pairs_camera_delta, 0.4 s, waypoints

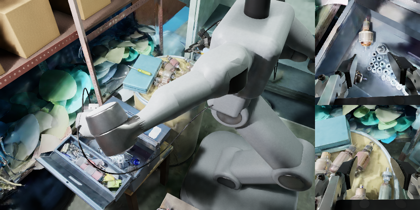R 168 -307 1350, -71 9 70, 53 -58 61, 57. L -281 141 1194, -11 29 95, 99 7 9, 48. Camera 1109, 0 -66 -75

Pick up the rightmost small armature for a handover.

R: position x=-23 y=+27 z=+15 rotation rx=-13.4 ry=+11.4 rz=+13.5 grip=-1 | L: position x=+131 y=+62 z=-53 rotation rx=-7.5 ry=-2.4 rz=-13.1 grip=+1
